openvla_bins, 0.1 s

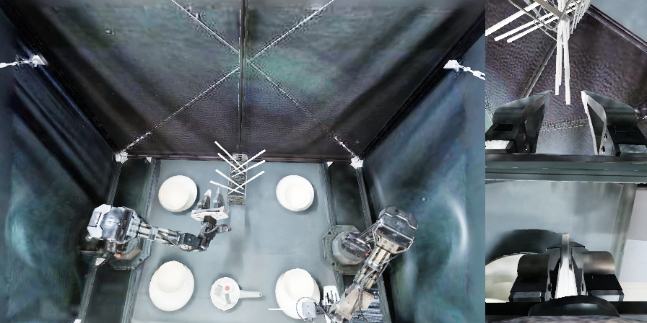R 322 565 1059, -1 46 89, 0 89 -46, 3. L -114 119 1100, 16 -82 54, -86 16 49, 40. Camera 1248, 2 -45 -89

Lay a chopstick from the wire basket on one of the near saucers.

128 128 128 128 128 128 0 128 128 128 128 128 128 166
